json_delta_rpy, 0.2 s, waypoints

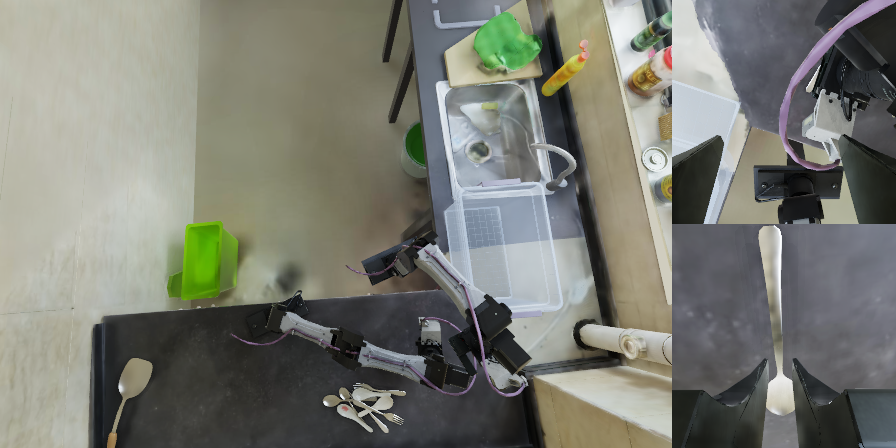R 326 196 54, -14 28 -95, 37 90 22, 17. L 278 280 296, 47 0 -88, 3 -100 1, 87. Camera -5 -1 1348, -16 7 -99, 41 91 0

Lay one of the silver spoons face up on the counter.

{"right": {"position": {"x": -11.8, "y": 4.9, "z": -32.1}, "rotation": {"roll": -2.3, "pitch": 2.8, "yaw": 1.4}, "grip": 0.00}, "left": {"position": {"x": 0.0, "y": 0.0, "z": 0.1}}}
